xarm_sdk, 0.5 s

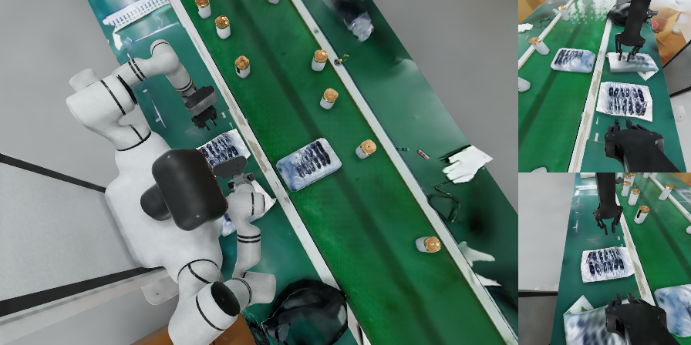R 182 53 109, 7 38 -92, 99 -10 3, 23. L 178 270 111, 10 -39 -92, -99 -16 -4, 23. Camera 141 -155 1223, 9 17 -98, 88 -47 0
right.set_servo_cartesian([181.8, 52.7, 109.3, 177.9, -22.9, 85.3])
right.set_gripper_position(310)
left.set_servo_cartesian([177.7, 270.3, 111.0, -177.5, -23.4, -81.6])
left.set_gripper_position(310)

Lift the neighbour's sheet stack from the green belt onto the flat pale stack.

right.set_servo_cartesian([155.1, 97.8, 83.2, 179.9, -20.0, 92.9])
right.set_gripper_position(292)
left.set_servo_cartesian([149.4, 264.9, 81.7, -179.9, -20.0, -87.9])
left.set_gripper_position(297)
